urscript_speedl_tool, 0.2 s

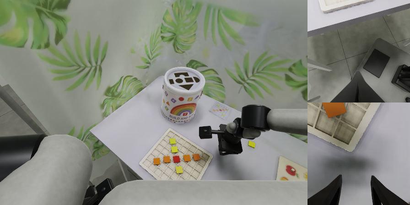R 272 560 287, 0 100 2, 21 -2 98, 40. L -130 594 119, 60 71 37, 53 0 -85, 0. Base. Camera 619, 0 72 69, 100 0 0

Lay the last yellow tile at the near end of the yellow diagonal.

speedl(in_tool([-0.155, 0.071, 0.008, -0.03, -0.10, 0.25]), a=5) # right
rq_move(140) # right
speedl(in_tool([0.000, 0.000, 0.000, 0.00, 0.00, 0.00]), a=5) # left
rq_move(255) # left
set_base([0.000, 0.000, 0.00])
